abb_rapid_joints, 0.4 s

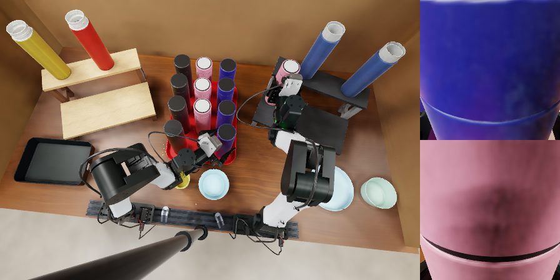R joints -5 108 51 53 -3 -1, 528 -285 210, 100 -3 -8, -3 -100 -1, 64. L joints -49 109 27 77 -4 1, 285 -84 144, 68 -73 -9, -73 -68 0, 93. Camera 16 -48 866, 34 2 -94, 10 -99 2
T_ROB_R: MoveAbsJ [-5.3,108.2,51.0,53.1,-2.5,-0.8], vmax, fine, tool0;
T_ROB_R: g_MoveTo 63.8;
T_ROB_L: MoveAbsJ [-49.4,109.1,26.7,77.1,-4.2,1.3], vmax, fine, tool0;
T_ROB_L: g_MoveTo 92.9;

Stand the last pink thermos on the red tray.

T_ROB_R: MoveAbsJ [-4.6,100.1,49.9,46.1,-1.8,-0.6], vmax, fine, tool0;
T_ROB_R: g_MoveTo 22.7;
T_ROB_L: MoveAbsJ [-51.9,97.2,19.5,70.3,-9.3,0.2], vmax, fine, tool0;
T_ROB_L: g_MoveTo 93.0;
